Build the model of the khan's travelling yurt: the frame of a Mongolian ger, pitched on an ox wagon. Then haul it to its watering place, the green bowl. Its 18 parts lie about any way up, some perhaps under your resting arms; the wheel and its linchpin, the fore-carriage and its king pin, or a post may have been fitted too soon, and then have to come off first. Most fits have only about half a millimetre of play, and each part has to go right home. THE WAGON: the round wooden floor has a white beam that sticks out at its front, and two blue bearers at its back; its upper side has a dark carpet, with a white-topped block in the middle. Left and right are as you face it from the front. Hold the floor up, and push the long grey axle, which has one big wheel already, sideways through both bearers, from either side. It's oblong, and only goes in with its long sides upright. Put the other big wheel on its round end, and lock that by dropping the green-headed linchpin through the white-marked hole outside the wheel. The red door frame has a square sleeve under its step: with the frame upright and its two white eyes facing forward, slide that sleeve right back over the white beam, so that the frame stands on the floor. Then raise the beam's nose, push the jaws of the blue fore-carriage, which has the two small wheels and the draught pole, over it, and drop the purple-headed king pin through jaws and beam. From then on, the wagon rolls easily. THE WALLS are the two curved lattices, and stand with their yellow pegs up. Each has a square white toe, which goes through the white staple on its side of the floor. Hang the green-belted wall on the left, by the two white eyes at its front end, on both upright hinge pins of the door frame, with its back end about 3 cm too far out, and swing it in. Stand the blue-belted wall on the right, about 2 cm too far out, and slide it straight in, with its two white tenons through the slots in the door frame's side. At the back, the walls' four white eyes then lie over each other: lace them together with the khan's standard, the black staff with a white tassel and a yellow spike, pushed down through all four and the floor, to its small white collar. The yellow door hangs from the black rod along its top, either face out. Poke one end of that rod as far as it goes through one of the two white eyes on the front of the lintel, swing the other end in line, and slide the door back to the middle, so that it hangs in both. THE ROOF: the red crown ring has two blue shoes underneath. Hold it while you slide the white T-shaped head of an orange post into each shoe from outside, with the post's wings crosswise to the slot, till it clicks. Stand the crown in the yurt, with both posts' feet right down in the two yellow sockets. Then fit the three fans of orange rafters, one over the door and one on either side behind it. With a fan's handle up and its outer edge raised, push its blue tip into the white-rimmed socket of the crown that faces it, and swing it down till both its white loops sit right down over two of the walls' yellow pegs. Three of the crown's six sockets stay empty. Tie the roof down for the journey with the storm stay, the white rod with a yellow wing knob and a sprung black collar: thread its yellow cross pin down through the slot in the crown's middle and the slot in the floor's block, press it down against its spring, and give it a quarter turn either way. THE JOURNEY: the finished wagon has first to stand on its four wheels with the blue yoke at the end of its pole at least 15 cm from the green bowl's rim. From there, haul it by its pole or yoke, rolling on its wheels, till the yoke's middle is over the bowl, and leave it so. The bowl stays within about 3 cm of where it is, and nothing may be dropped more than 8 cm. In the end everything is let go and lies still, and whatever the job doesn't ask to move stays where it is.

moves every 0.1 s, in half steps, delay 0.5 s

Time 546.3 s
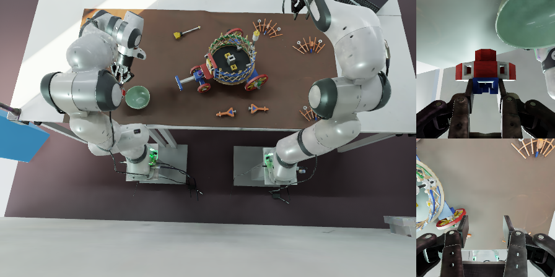C577 R600696432505600498600495498047e601648317 L386750386458572445580501440031e404647318

L568454487518500484490
L570458489518500484490
L576460494520498484490
L588456498524498482490
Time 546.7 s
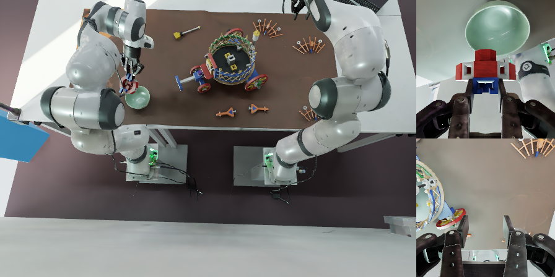C577 R600696432505600498600495498047e601648316 L404738389470585457581500441031e407647306

L572462495522498486490
L574460493522496486490
L580460494524496484490
L590458498526496481490
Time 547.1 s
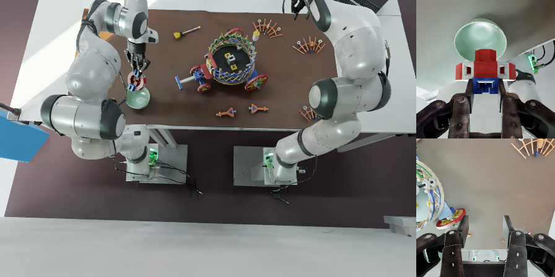C577 R600696432505600498600495498047e601648316 L414732390477591464581497441031e408647300

L572464493522496484490
L574464493524496484490
L580464494524496484490
L592462496528496481490
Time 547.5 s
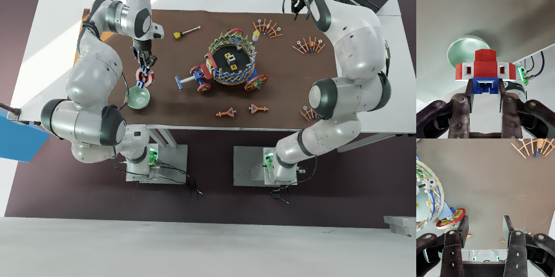C577 R600696432505600498600495498047e601648316 L427727393486595474582497443031e409647295

L572468491522496484490
L574466491524496484490
L576466494524496482490
L590466498528494481490
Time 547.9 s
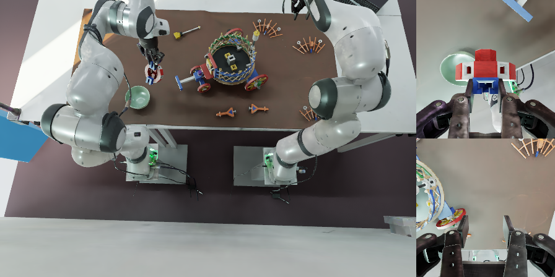C577 R600696432505600498600495498047e601648316 L436723395493598482582496443031e409648292

L570472491522496484490
L572474489524496484490
L576474492524496482490
L586472494528494481490e491514448
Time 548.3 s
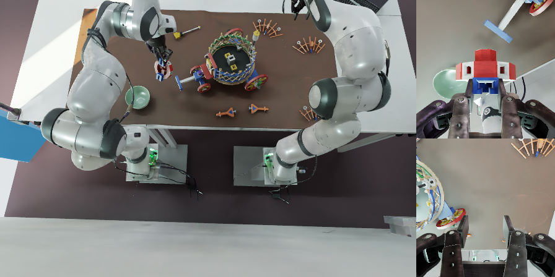C577 R600696432505600498600495498047e601648316 L449718397502600494583495444031e410649288

L566480487522494484490e489514452
L568484485524494484490
L572484487524494482490
L582484492528494479490
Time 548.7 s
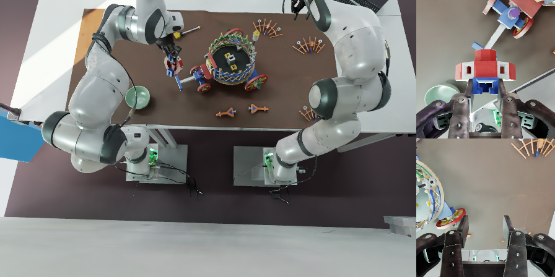C577 R600696432505600498600495498047e601648316 L460715399509600502583494445031e410649286

L560488487522494484490
L560488487524494484490
L564488489526494483490
L578486492530494479490
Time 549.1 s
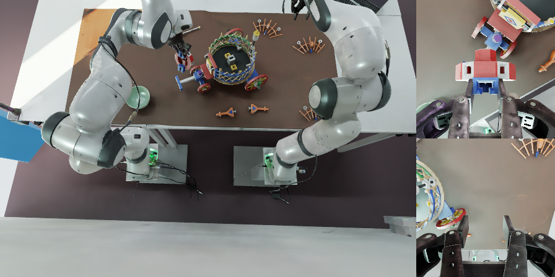C577 R600696432505600498600495498047e601648316 L474711402518597514584492446031e409650284

L558490487524494484490
L558492487524494484490
L560492491524494482490
L574490495528494479490
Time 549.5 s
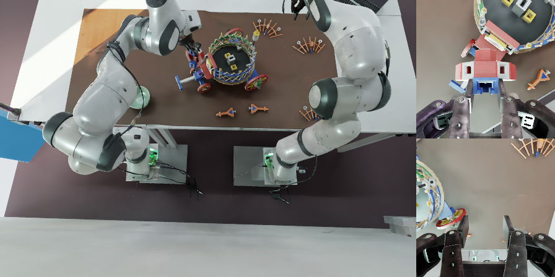C577 R600696432505600498600495498047e601648316 L484709404525594523584491446031e410650283

L556494491522494484490
L560498493522494484490
L566498499524494482490
L574500507526494481490
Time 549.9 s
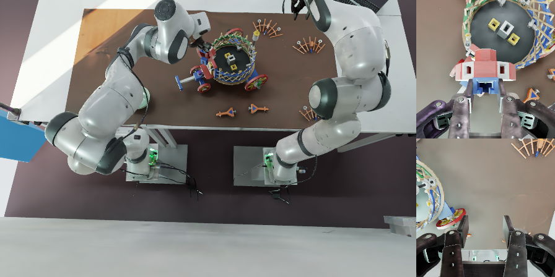C577 R600696432505600498600495498047e601648316 L496708405532588534584490446031e411650282

L558504505520494484490
L548506507518494486490
L538504509516494488490
L534500511516494488490
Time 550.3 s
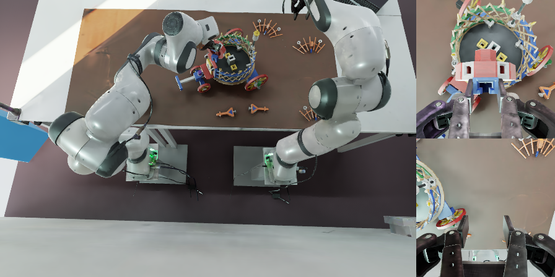C577 R600696432505600498600495498047e601648316 L507706406539581544584489447031e413651282

L528502507516496492490
L522500506514496494490
L516500504512496496490
L512500504512496496490
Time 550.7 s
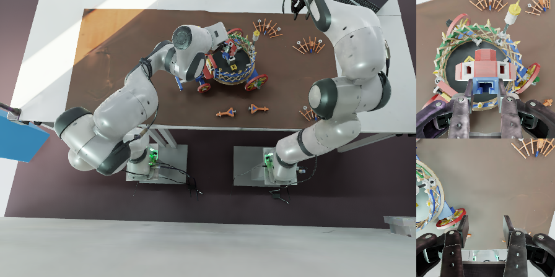C577 R600696432505600498600495498047e601648316 L518707407545573551584486447031e415650284

L510498504512496498490
L510498504512498498490
L510498504512498498490
L506498504512498500490
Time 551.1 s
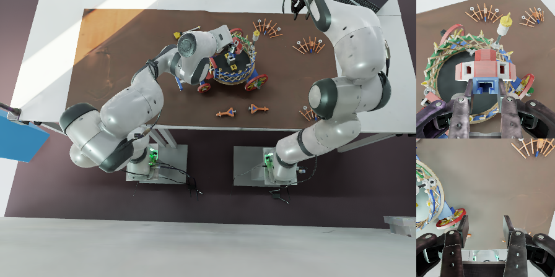C577 R600696432505600498600495498047e601648316 L524707408548569555584484447031e418650287

L502498504510498500490
L496498502508498502490
L494496502508498502490
L494496502506498502490
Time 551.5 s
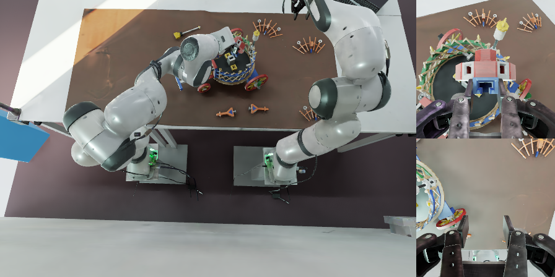C577 R600696432505600498600495498047e601648316 L526707408549566557584484448031e419651287

L494496500506498502490
L494498500506498502490
L492500500
L492500498
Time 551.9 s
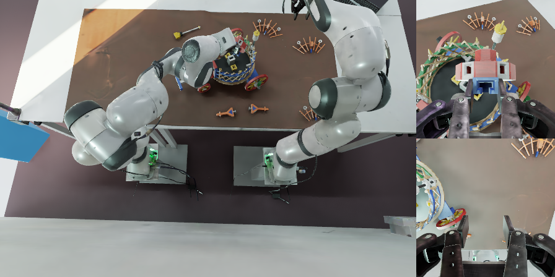C577 R600696432505600498600495498047e601648316 L527707409549565558584484448031e420651288

L490502498
L490502498
L490502498
L492500498
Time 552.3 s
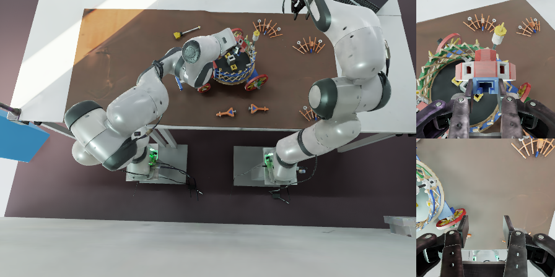C577 R600696432505600498600495498047e601648316 L528707409549564559584485447031e420651288

L494498498
L496498498
hold
hold
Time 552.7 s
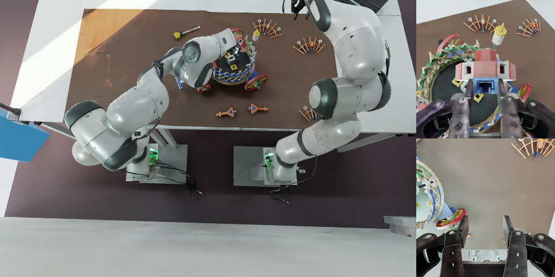C577 R600696432505600498600495498047e601648316 L527707409549564560584485447031e420651287

hold
R478482500496494514500
R456464499489486526500
R440448499485480538500
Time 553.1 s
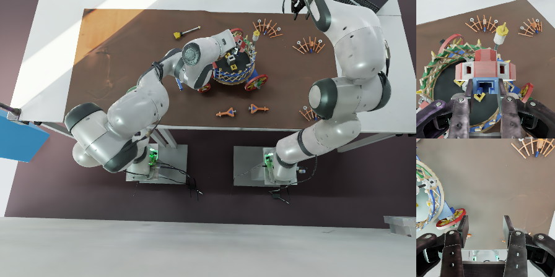C577 R600696432505600498600495498047e601648316 L526707409548564561584486448031e420651286

R438438505481476540500
R438444515479474542507
R439456525477472540507
R439472529477470540508
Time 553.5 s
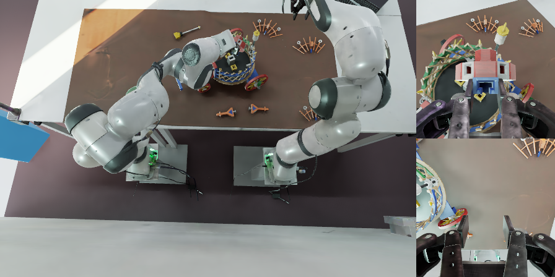C577 R597695431500600497600500499047e602648317 L526707409548563561584486448031e420651286

R439482529479470540500
R439492527479470542500
R442498521481470542500
R442504517481468542505
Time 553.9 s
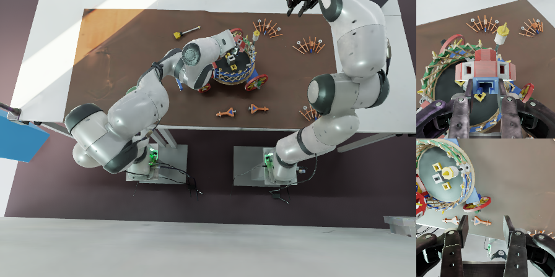C577 R585685428476596486596526510054e601651325 L526707409548563561584486448031e420651286

R442510515481468542505
R440520511481468542505
R442528511481468544500
R442540509481468544500
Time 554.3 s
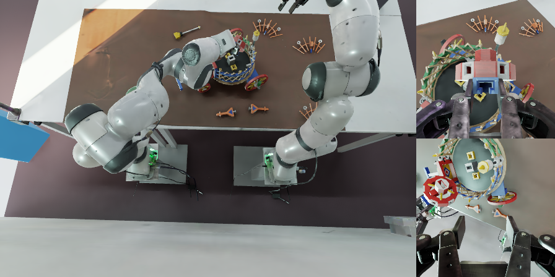C577 R575684430460588475588545516056e602656336 L526707409548563561584486448031e420651286

R444546507483468546500
R444556505483468546500
R444560503483468548500
R446564497483470544500
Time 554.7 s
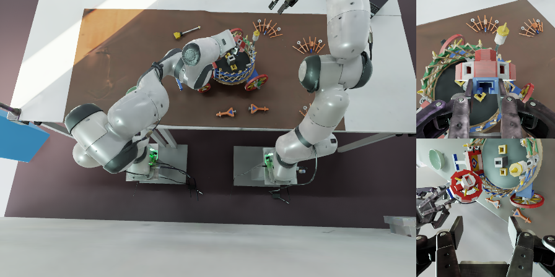C577 R564686431446575462574564521061e602662346 L526707409548563561584486448031e420651286

R452562491483474540500
R462552489487478534500
R472536481489482528500
R478524478494486522500
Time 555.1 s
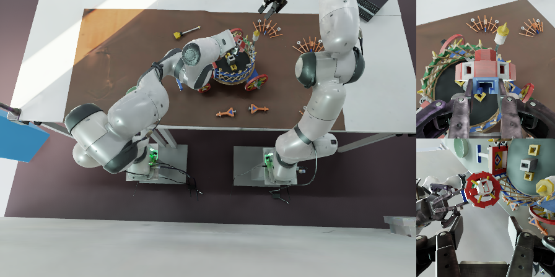C577 R554694432437559448556580523061e603669354 L526707409548564561584486448031e420651286

R484514478496490518500
R486510480496492514500
R486508482496494514500
R486508484498496512500 L502496500
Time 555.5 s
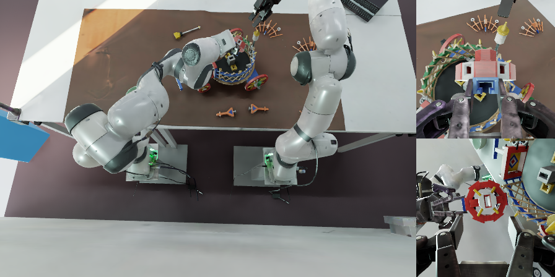C577 R545704431435545439541589522061e602675359 L526707409548564561584486448031e420651286

R486508484498496512500 L502496500
R486506484500496510500
R484506484500496510500
R488502488500496510500
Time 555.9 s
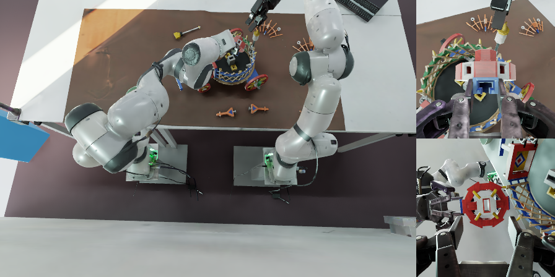C577 R543707429435541435536591521061e601676360 L526707409548564560584486448031e420651286

R492498490500498508500
R498496492500498508500
R500494494500498508500
R500494494500498508500
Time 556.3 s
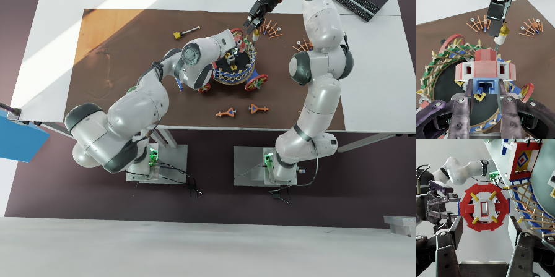C577 R541709428435538434534592521061e601675359 L526707409548564560584486448031e420651286

R500494496500498508500
R502496496500498506500
R504496496
R504496498
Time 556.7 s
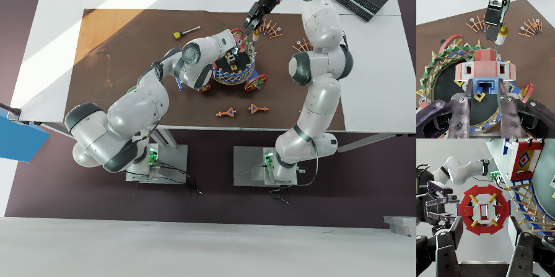C577 R540709427435538434533592520061e600675359 L527707409548564560584486448031e420651286

R504496498
R502498498
hold
hold
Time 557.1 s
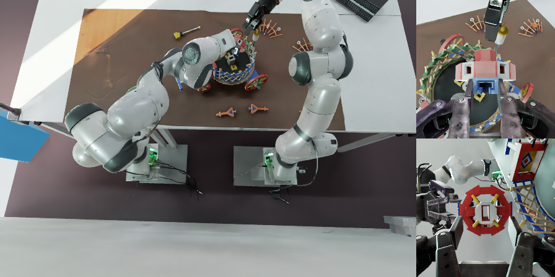C577 R539709427435536433531593521061e600675359 L527707409548564560584486448031e420651286

hold
R490508488
R480514478498500502500
R473518471
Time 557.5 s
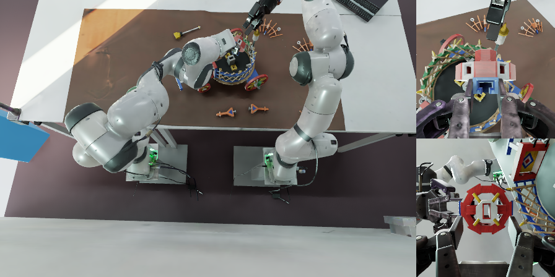C577 R540709426435536433530593521061e601674359 L526707409548564560584486448031e420651286

R471520473498502502500
R476516482
R478512488
R482510492
R480510492
R480512492
